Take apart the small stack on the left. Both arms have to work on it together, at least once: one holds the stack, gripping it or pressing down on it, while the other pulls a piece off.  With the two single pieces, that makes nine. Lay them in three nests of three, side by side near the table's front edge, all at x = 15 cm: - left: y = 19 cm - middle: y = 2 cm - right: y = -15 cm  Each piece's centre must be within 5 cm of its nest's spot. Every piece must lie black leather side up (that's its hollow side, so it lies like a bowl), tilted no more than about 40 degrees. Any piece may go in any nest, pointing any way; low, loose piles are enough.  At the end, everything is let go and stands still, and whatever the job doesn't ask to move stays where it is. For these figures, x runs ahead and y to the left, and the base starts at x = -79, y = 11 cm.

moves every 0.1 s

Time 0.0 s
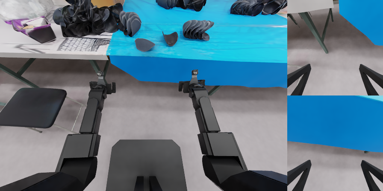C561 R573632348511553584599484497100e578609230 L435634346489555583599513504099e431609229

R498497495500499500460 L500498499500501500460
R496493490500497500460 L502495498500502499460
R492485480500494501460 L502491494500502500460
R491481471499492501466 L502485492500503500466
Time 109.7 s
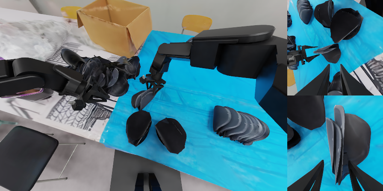C561 R510623322478589460440520577048e566535311 L461593296570572495434561456021e373522258

R499507495e495498501
R499505495e495495501
R502501496
R499497499500500501460
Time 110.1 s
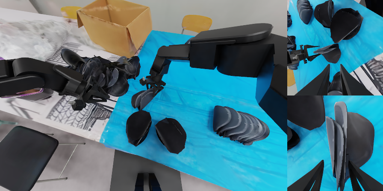C561 R511625321478589459441521578041e565535311 L461593296570572495434561456021e373522258

R499498498499500501460
R500500497499500500467
R499500498500500501483
R499500498500500501484
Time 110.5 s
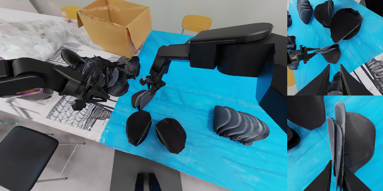C561 R510624321478589459441521578017e565534311 L461593296570572495434561456021e373522258

R499500498500500500484
R499498499
R498496501
R495491506
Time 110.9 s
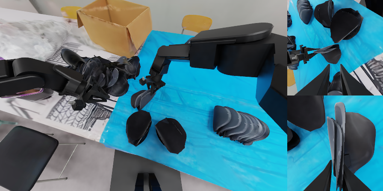C561 R510624320478588458441522577017e565533311 L461593296570572495434561456021e373522258

R493487510
R491477515e486477505
R492470516e488471505
R498469515503500499490
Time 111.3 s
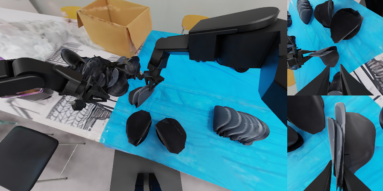C561 R507615324477588458441521578017e562527312 L461593296570572495434561456021e373522258

R497470509
R501479503
R502484501
R502491501
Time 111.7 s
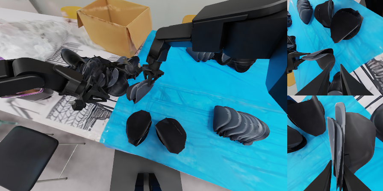C561 R505608325477588459440521578017e561521313 L461593296570572495434561456021e373522258

R504496501
R504498502
R503498502
R504498502
R504498502
R503498502
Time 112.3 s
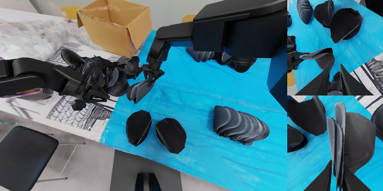C561 R506607325477588459440521578017e562520313 L461593296570572495434561456021e373522258

R502498502
hold
hold
R505499500501502500490
R510499499502504499490
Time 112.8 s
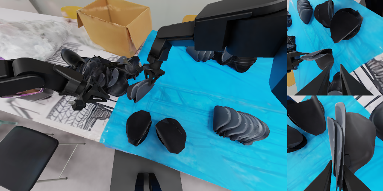C561 R507607325476589460443520579017e565519313 L461593296570572495434561456021e373522258

R523499495504507499490
R530500491506510499490
R538500485506511499490e561498486
R537500482505511500490e562503482
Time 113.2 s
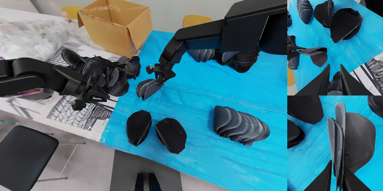C561 R519607326476594475455513589017e579516310 L461593296570572495434561456021e373522258

R522498482502509504490
R521501481503508502490
R523501483506510501490
R524501481504508501490
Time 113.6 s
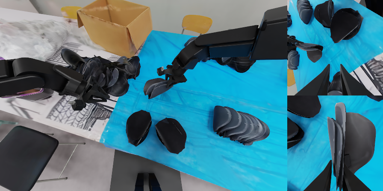C561 R532607323470595489474503596017e600516301 L461593296570572495434561456021e373522258

R525502480504509501490e542511474
R524504478506512500490e543514470
R517504476503509502490
R514504471503508502490
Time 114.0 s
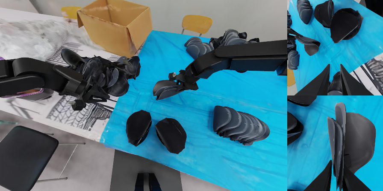C561 R544608318470595503491494599017e616519291 L461593296570572494434561456021e373522258

R512505472507511501490
R512505467503507501490
R511507464502507501490
R510507468507511501490
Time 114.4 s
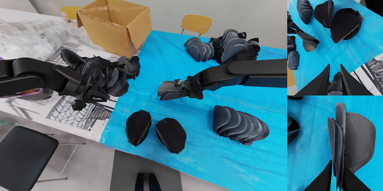C561 R550609311472594520507482598017e625522282 L461593296570572495434561456021e373522258

R508508462503508502490
R509509458501508501490
R511507465506511500490
R510508463503509501490e515517473
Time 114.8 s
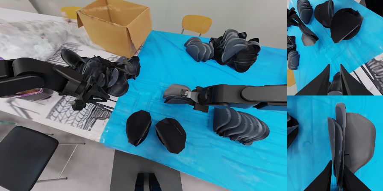C561 R555611303476591533522472593017e631526273 L461593296570572495434561456021e373522258

R510510459501508501490e513518473
R511508465505511502490
R509505469504510502490
R509507463502510501490
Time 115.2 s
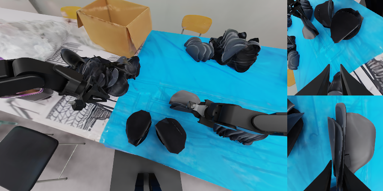C561 R562615290483588545538464585017e636534262 L461593296570572495434561456021e373522258

R509508462505511501490
R508510461501509501490
R507511459500509500490
R506506464506512500490e499532478
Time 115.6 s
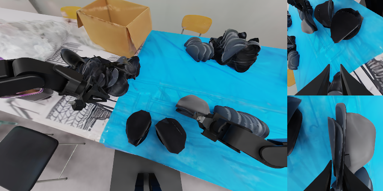C561 R567616281491583556549455575017e637541258 L461593296570572495434561456021e373522258

R502510461501509502490e499531478
R500511460501510502490
R501503471508512500490
R496514463501509501490
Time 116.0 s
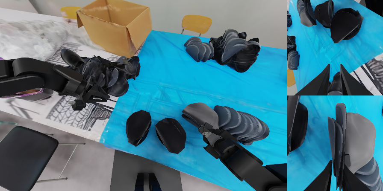C561 R570617266501577563563450560016e635555248 L461593296570572495434561456021e373522258

R500516463501509500490
R504511466506511500490e491533462
R501515468502509500490e493527461
R502520471502508499490
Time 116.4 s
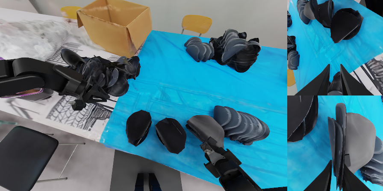C561 R572621253510574567570447548016e633566236 L461593296570572494434561456021e373522258

R501517482507509500490
R500524481502506499490
R499525485500503499490e493513472
R500516496e497506476
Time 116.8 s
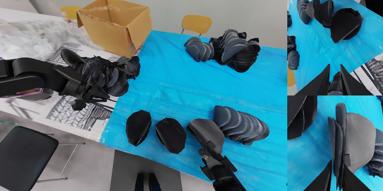C561 R573627249515570570574445539016e630571228 L461593296570572495434561456021e373522258

R499511493
R497506496499500500518
R497503499500500500518
R497502499500500500515e499500487
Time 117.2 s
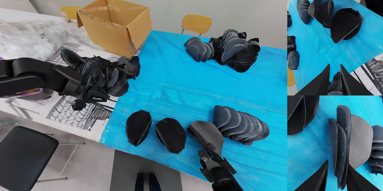C561 R573629249516570570573444540032e630572225 L461593296570572495434561456021e373522258

R497501498e500500485
R498499490
R496496490
R494490487
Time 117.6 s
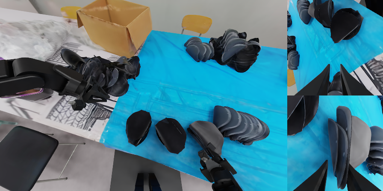C561 R573628247517569570572443539033e631571221 L461593296570572495434561456021e373522258

R493485483499500502500
R497478482500501505500e507486474
R501471484501501508500e511479476
R513464484500501510500
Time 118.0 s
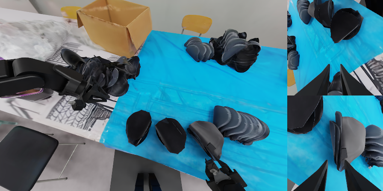C561 R572619241511570571578450537033e633566215 L461593296570572494434561456021e373522258

R518458491501500513500
R522459491500499515500
R522461494501499517500
R517468497502498515500e517456525
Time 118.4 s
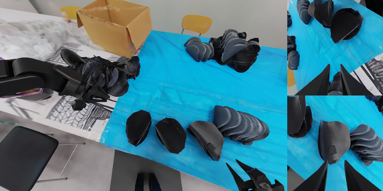C561 R582606238496568573587466536033e641551224 L461593296570572495434561456021e373522258

R510472497501498514500
R504479501501501512500
R505487505502502506500
R500495503501501504500
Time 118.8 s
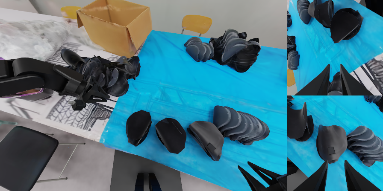C561 R585600238487566574590476537033e645537228 L461593296570572495434561456021e373522258

R498497501
R500498500
R499497500
R499498500
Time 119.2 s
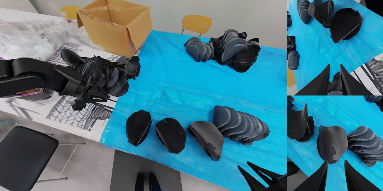C561 R585600237487566574590477537033e645536228 L461593296570572495434561456021e373522258

R499498500
hold
hold
hold
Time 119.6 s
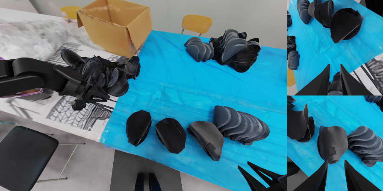C561 R585600238486566574590478537033e645536228 L461593296570572495434561456021e373522258

hold
hold
hold
hold
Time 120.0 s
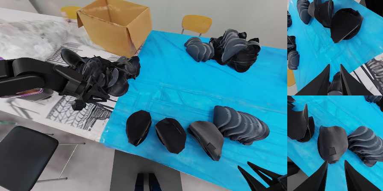C561 R585600238486566574590478537033e645536228 L461593296570572495434561456021e373522258

hold
hold
hold
hold
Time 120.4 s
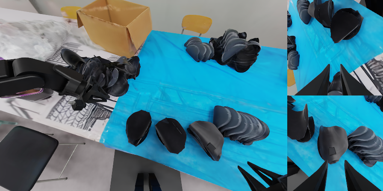C561 R585600237486566574590478537033e645536227 L461593296570572495434561456021e373522258

hold
hold
hold
hold
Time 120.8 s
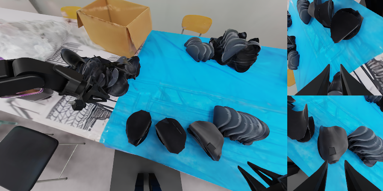C561 R585600237486566574590478537033e645536227 L461593296570572495434561456021e373522258

done
